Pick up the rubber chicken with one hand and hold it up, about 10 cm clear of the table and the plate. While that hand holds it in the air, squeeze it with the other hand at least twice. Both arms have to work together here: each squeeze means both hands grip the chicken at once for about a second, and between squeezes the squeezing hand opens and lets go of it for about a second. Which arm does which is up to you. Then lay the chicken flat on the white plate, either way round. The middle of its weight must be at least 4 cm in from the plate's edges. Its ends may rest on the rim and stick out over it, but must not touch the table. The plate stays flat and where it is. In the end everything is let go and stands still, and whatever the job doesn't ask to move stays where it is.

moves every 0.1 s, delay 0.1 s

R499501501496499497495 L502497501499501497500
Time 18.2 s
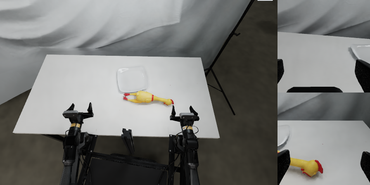C561 R564702334501523597600502499100 L413700337498519598600496503100

R499501502493498494495 L504493502497501493500
R498501503488496490492 L507488503495502488500
R496499504485494488494 L510483504494502485500
R495500506483492486492 L511482505493502483500
R495501507482491485494 L512483506492502482500
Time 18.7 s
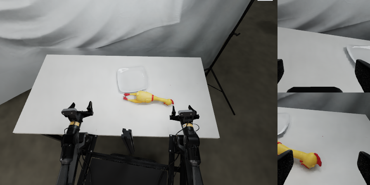C561 R563703335499536593600493504090 L415697338501524597599486502100

R494502508482489485492 L513483508491502481500
R494502508483488486494 L514483508490502481500
R494502509483487487492 L514483509490501482500
R493503510483485488494 L515484509490501482500
R492503512483484491492 L515485510490500482500
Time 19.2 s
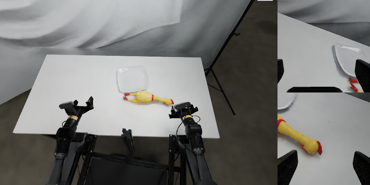C561 R560705338495559580595477523077 L419690341510535593593464504100

R490503513484483492494 L516485511489500482500
R489504514485482493500 L517485512489499483500
R490505514485482494500 L518486512489499483500
R490506515486481495500 L518487512488498483500
R489507515486481496500 L517488513488498485500
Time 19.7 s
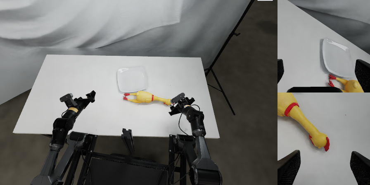C561 R557707344485577562583476550070 L426684345519545587582444511100

R489508516487480498500 L518488514488498486500
R489509516487480499500 L519489514488498486500
R488510517488478500500 L520490514487497486500
R488511517489478501500 L521491514486496486500
R488512518490478503500 L522492514486496486500
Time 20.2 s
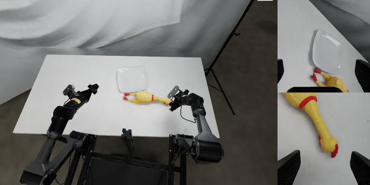C561 R553711350474587542567484573070 L432680350525554580572434522100

R487512518491478504500 L523493515486496487500
R488513517492479506500 L522495514487496489500
R489512514493481506500 L521496512488496490500
R491510511494484506500 L518497510490497492500
R493507509496487506500 L515498508491497494500
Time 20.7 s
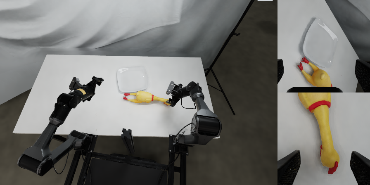C561 R549718358460589521541497591070 L441677356531564570557428540100

R494506507497490506500 L513498506493498495500
R495505506498492505500 L511499505494498496500
R495504506498493505500 L510499505495499496500
R495503506498493505500 L510499505495499497500
R496503505498493505500 L510499505495499496500
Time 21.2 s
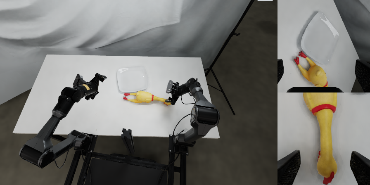C561 R547721361454588512529502596070 L445678358532569565552430548100

R496502503498495504500 L509499503496499497500
R497500502498497503500 L507500502497499498500
R498499501 L505500501
R499498500 L503500501
R499498499 L502499501
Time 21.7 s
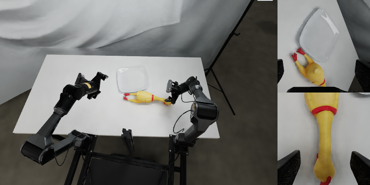C561 R546723362451587508524504597070 L447678359533570563549430552100

R499498499 L502499501
R499497499
R499498500
hold
hold
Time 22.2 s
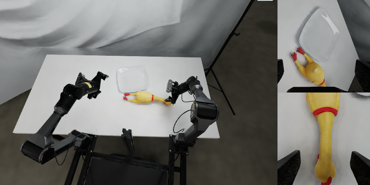C561 R546722362450586508524505597070 L448678359533571563549430552100

hold
hold
R493510502501499500500
R486520504
R481530505501499501500
R479533504
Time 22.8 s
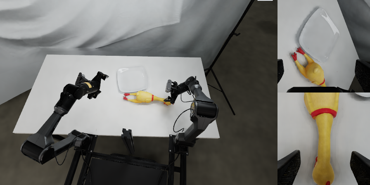C561 R544725363449586508523505597070 L448678359533571563549430552100

R481531502
R485525502
R488521500
R490518499
R492516498
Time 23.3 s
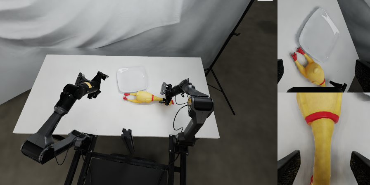C561 R538735365448585508523505597070 L448678359533571563549430552100

R493514498
R494512498
R494512498
R495512497
R495512497
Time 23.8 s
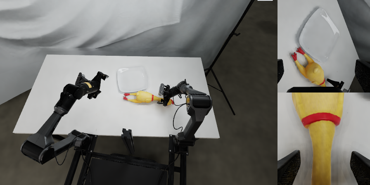C561 R535739365448585508523505597070 L448678359533571563549430552100

R496509496500500499460
R498506496500500499460
R499504496500500499460
R499504496500500498463
R499504497500500498474
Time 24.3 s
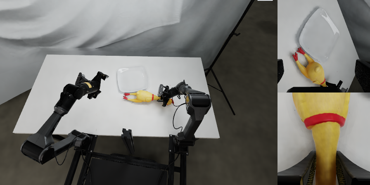C561 R534741365448585508523505597024 L448678359533571563549430552100

R500504497499500498480
R500503497499500499480
R500502497500500499480
R499502497
R500502497
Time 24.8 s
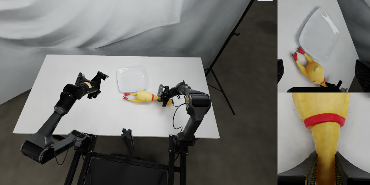C561 R534741365448585509523504597021 L448678359533571563549430552100

R500501498
R500501498
R500501498
R499501498
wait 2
R501493490 L506500503497499498500
R502486482 L512500506494498496500
R501473479 L519501508490496494500
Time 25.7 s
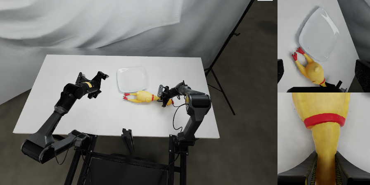C561 R534741365449586509524503597021 L448677360533571562549431553100

R499463480500498502490 L523502509488494492500
R498461490502499502490 L520502507489495493500
R495457498504500501490 L521504507488494494500
R493454504505500500490 L523505507488494494500
R493457508506500500490 L522504505489495494500
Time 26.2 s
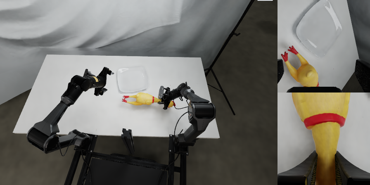C561 R534732356449586507522505597021 L456678364535576555541435564100

R488456516508501499490 L522506505488494494500
R484456522510501498490 L525506505487494495500
R483459522510502498490 L523506504488494495500
R479462525512502499490 L525508503488494495500
R476466525512502500490 L524508502488494496500
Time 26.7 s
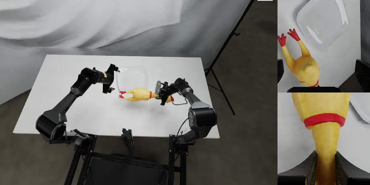C561 R528718360453587513522498598021 L466680367535582544530445578100

R476468526513502500490 L524508501489494496500
R484473523511503501490 L516506499492495497500
R486476522511503501490 L513505499493496497500
R486478520510503502490 L512505499493496498500
R485478520511502502490 L512505499494497498500
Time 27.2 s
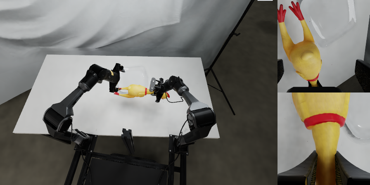C561 R520713364455587519521490597021 L473683368535586537523453585100

R486479519510502503490 L511505498494497498500
R489480518509502503490 L509504498495498498500
R490481518508502503490 L508503497495498499500
R491481518508502503490 L508503497496498499500
R490482517508502502490 L508503497496498499500
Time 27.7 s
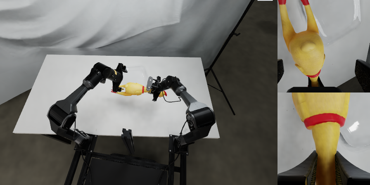C561 R516711366454586523521485597021 L477684369535587534520458588100

R491482517508503502490 L507503498496498499500
R493483516507503502490 L504502498497498499500
R496484515506502503490 L502501498
R497484514506502503490 L501500498
R498484514506502503490 L501500498
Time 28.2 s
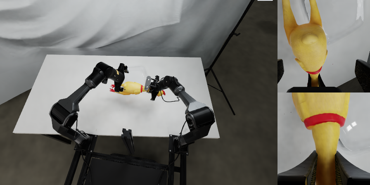C561 R514710367455585525521483596021 L479685369534588532517461590100

R498484514506502503490 L501501497
R498484514506502503490 L500501497
R498486511505501502490 L500501497
R498490507503501502490 L500501498
R499495503
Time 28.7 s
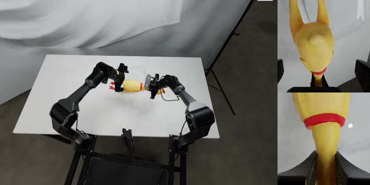C561 R513708370454584529523479595021 L479685369535588532517461590100

R500498501
hold
hold
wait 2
L505509504495500500500
L512517508491499500500
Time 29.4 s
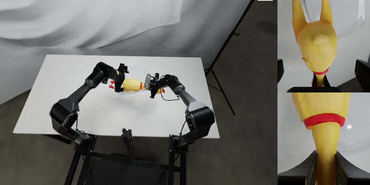C561 R513707370453583530523479595021 L479686368535589531517462591100

L516527511490499501500
L515530511493499501500
L512527510495499500500
L511521510497499500500
L510517509
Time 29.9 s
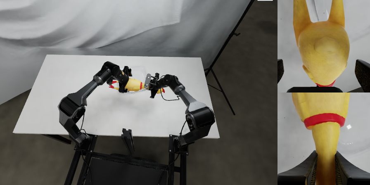C561 R513707370453583530523479595021 L484697370532593520517474595100

L509514508
L509511507
L508510506
L506511505
L506510505
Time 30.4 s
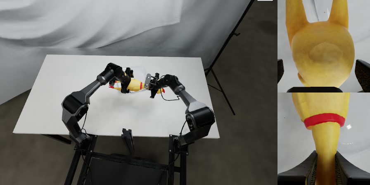C561 R513707370453583530523479595021 L486702372532593519517475595100

L506510504
L506509504
L505507504501500499460
L504504504501500499460
L503503503501500499460
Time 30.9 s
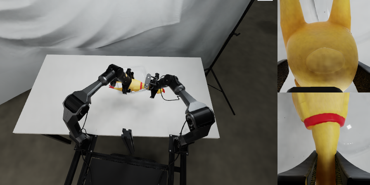C561 R513707370453583530523479595021 L487705372532593519517475595086

L502503501500500500473
L502503501499499500483
L502503501499499500491
L501503501499499500493
L501503501499499500493
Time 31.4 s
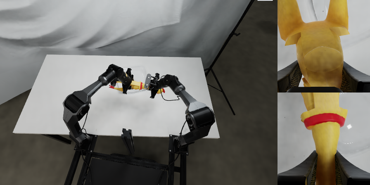C561 R513707370453583530524479595021 L488705373533592519517474595047

L501502501499499500494
L501502501500499500504
hold
hold
hold
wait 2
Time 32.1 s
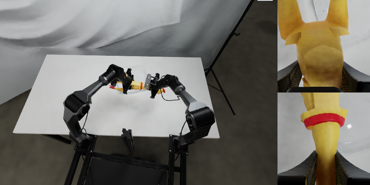C561 R513707370453583530523479595021 L488705373533593519516474595047

hold
hold
hold
hold
L499500500500501500540
L500500500500501500540
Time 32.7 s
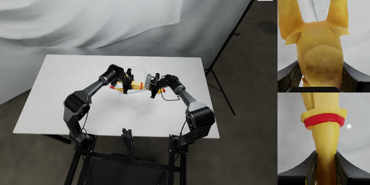C561 R513707370453583530523478595021 L488705373533592519515475596054

L500500500501503500538
L499500500501503500518
L499498500501501500507
R501502497 L500495500
R501502498 L500495500
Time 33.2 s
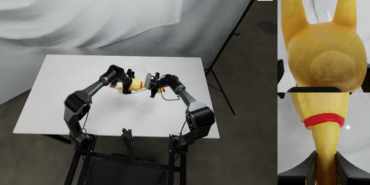C561 R513706371453582531524478594021 L488707373532593519517475595099

R501502498 L500495500
R501502498 L500495500
R501502499 L500496500
R501501499 L500496500
L500498500
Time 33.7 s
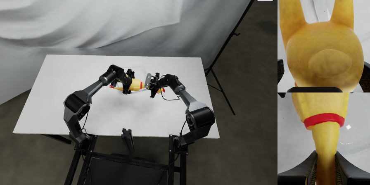C561 R513706371453583531524479595021 L488706373533593519517475595099

hold
hold
L500499500500500500460
L500499500500500500460
L500500500500500500460
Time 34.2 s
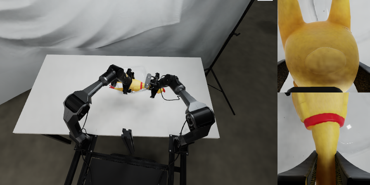C561 R513706370453583530524479595021 L488706373533592520516474595076

L500500500499500500473
L500500500499499500483
L500500500499499500491
L500500500499499500493
L500500500499499500493
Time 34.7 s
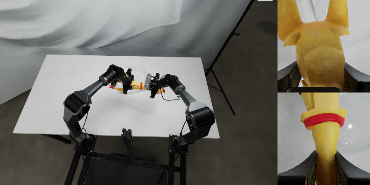C561 R513706370453583530524480595021 L488706373533592520517474595048

L500500500499500500493
hold
hold
hold
hold
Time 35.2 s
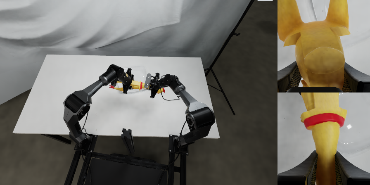C561 R513706370453583530524479595021 L488705373533592520516474595047

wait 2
L500501499500500500540
L500501499500500500540
R500501498 L500501500501503501538
R500502498498502501490 L500501500502504501518
R500502498 L499501500501502501507
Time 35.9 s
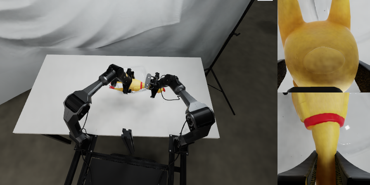C561 R513706371453583531522476595021 L488705373533592519514475596092

R500501498
hold
hold
L498490502502499499500
L497479503503499498500
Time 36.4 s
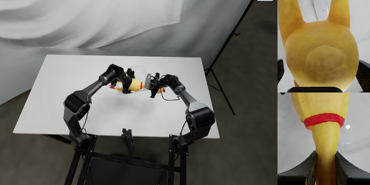C561 R513706371453583531523478595021 L488705373533592519517475595099

L494465503505499497500
L490454502506498496500
L489458501505498497500
R495498508499502500490 L485459500505497497500
R491497517498504501490 L482460498506497496500
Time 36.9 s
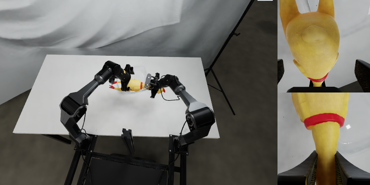C561 R513707371453583531524478595021 L487693373537590524516469594099

R491497520498504501490 L483464497505497497500
R488498529498505501490 L480465493506497497500
R485500535497506501490 L477467490506498497500
R484500536497507501490 L477470489505498497500
R484504537497508501490 L477478487504498498500
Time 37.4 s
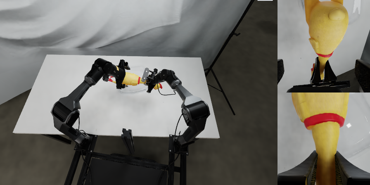C561 R508706381453582532532482593021 L481679371541585532511460591099

R483507538497508501490 L479486486503498499500
R484508535498507501490 L482490487
R484512535498508501490 L487494492
R483516535498508502490 L492498497
R484516532498507502490 L494501499
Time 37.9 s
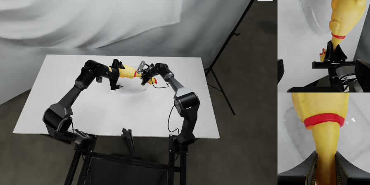C561 R502709394455583533543488590021 L475673366543583536509456590099

R484522531499507501490 L495501499
R485525531500507501490 L495501500
R486524529501507501490 L496500500
R489526524501506501490 L496500499
R492525520502504501490 L498500499
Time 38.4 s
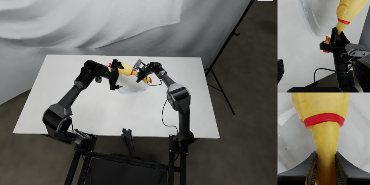C561 R496720404456584533552494585021 L474673366542583536509457590099

R493523518503503501490
R494518515503502501490
R495513512503502501490
R496510510504501501490
R497508508504501500490
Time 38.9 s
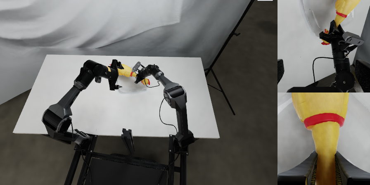C561 R495730408457584534556495583021 L474673366542583536509457590099

R498509507503500500490
R499510505
R500511504
R500511504
R500510504502500499490
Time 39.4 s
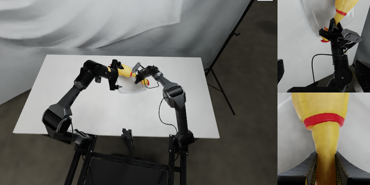C561 R494733409457583535557495582021 L474673366542583536509457590099

R500507504
R501504504
R501503503
R501503503
R501503503
R500503503
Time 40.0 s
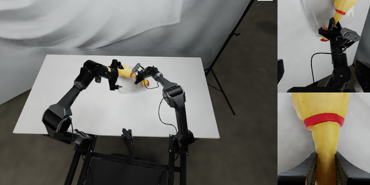C561 R494735409457583535557495582021 L474673366542583536509457590099

R500503502
R500502501
hold
hold
hold
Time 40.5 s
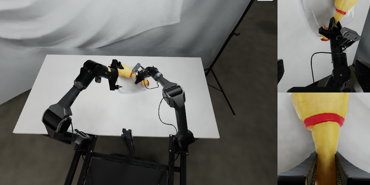C561 R494735410457583536557493582021 L474673366542583536509457590099

R500501500500500500540
R500501500500500500540
R500501500500500500537
R500501499500500500517
hold
hold
